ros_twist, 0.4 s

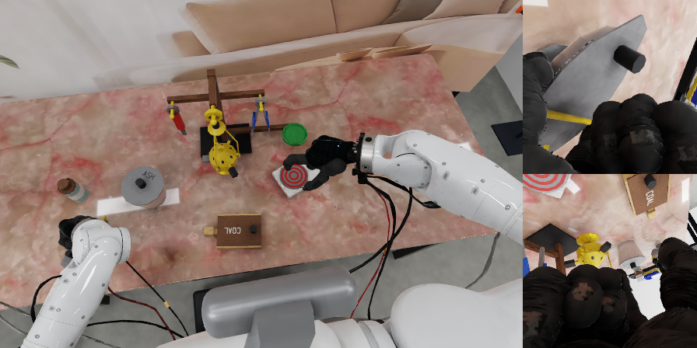R 359 -173 229, -38 67 -64, -87 -50 0, 50, tips -1 -115 203, 1 -180 202, 8 -122 130, 21 -121 123, 31 -118 111. L 329 417 61, -19 16 -97, 68 73 -1, 54, tips -12 104 192, -25 188 197, -1 122 125, 9 123 120, 18 125 100. Camera 78 -32 914, 40 -7 -91, -17 -99 0

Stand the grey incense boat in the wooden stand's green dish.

right_twist: {linear: {x: 0.000, y: 0.000, z: 0.000}, angular: {x: 0.00, y: 0.00, z: 0.00}}
right_gripper: {position: 0.052}
right_thumb: {thumb_x: 0.000, thumb_y: 0.000, thumb_z: 0.000}
right_index: {index_x: 0.000, index_y: 0.000, index_z: 0.000}
right_middle: {middle_x: 0.000, middle_y: 0.000, middle_z: 0.000}
right_ring: {ring_x: 0.000, ring_y: 0.000, ring_z: 0.000}
right_little: {little_x: 0.000, little_y: 0.000, little_z: 0.000}
left_twist: {linear: {x: 0.000, y: 0.001, z: 0.087}, angular: {x: 0.00, y: 0.00, z: 0.00}}
left_gripper: {position: 0.012}
left_thumb: {thumb_x: 0.000, thumb_y: 0.000, thumb_z: 0.000}
left_index: {index_x: 0.000, index_y: 0.000, index_z: 0.000}
left_middle: {middle_x: 0.000, middle_y: 0.000, middle_z: 0.000}
left_ring: {ring_x: 0.000, ring_y: 0.000, ring_z: 0.000}
left_little: {little_x: 0.000, little_y: 0.000, little_z: 0.000}
